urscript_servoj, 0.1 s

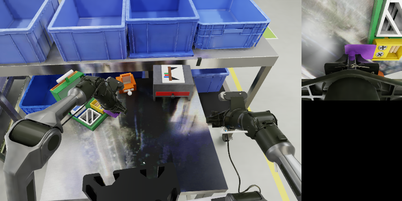R joints -3 56 -40 -2 38 2, 266 -323 160, 64 -6 -77, 9 100 0, 64. L joints -26 119 -97 -7 52 19, 435 65 66, 26 -22 -94, 66 75 0, 15. Camera -116 -6 739, 65 -9 -76, -14 -99 0
servoj([-0.0597, 0.9700, -0.6939, -0.0320, 0.6678, 0.0388]) # right
rq_move(62) # right
servoj([-0.4557, 2.0852, -1.6844, -0.1277, 0.9009, 0.3264]) # left
rq_move(209) # left

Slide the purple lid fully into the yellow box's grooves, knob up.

rq_move(65) # right
servoj([-0.4333, 2.0946, -1.6896, -0.1486, 0.8967, 0.3483]) # left
rq_move(255) # left
